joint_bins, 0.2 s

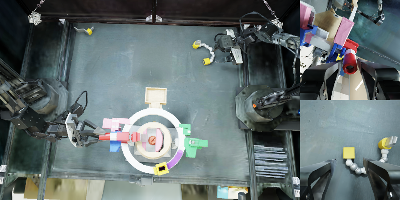R joints -77 -2 50 52 50 -130, 228 -282 61, -7 60 -80, 96 26 10, 45. L joints -58 -12 64 118 71 96, -167 150 236, -2 -100 3, 45 1 89, 26. Camera -254 -10 1008, 27 1 -96, 4 -100 0

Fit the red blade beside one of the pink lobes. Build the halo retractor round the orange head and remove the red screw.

128 128 128 128 128 128 198 129 125 127 128 126 207 0
